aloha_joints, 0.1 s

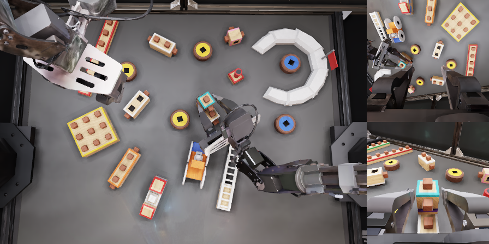R joints 7 24 42 -108 64 157, 143 -59 70, 82 51 -27, 53 -85 0, 39. L joints 25 -6 5 -7 81 -44, 123 133 260, -4 -22 -97, 39 90 -22, 49. Camera 3 0 712, 14 0 -99, 0 -100 0
[0.435, -0.102, 0.080, -0.118, 1.407, -0.760, 0.88, 0.127, 0.419, 0.728, -1.885, 1.122, 2.736, 0.70]

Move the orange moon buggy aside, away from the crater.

[0.435, -0.102, 0.080, -0.118, 1.407, -0.760, 0.90, 0.135, 0.416, 0.728, -1.882, 1.130, 2.733, 0.81]
